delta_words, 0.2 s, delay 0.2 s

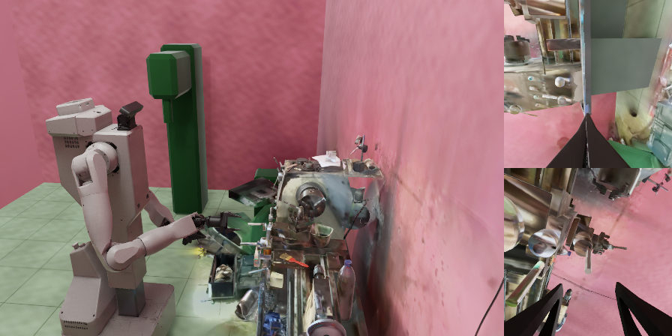R -66 912 1694, 99 0 -10, 4 -93 37, 59. L -281 1142 1953, 96 26 -11, -25 97 3, 0. Base. Head 0 33. Camera 1024, 0 34 94, 100 0 0

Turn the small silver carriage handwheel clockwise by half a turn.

R down 3 near 2 tipaway 0 open 1 L right 3 up 2 away 2 tipaway 0 B500500500
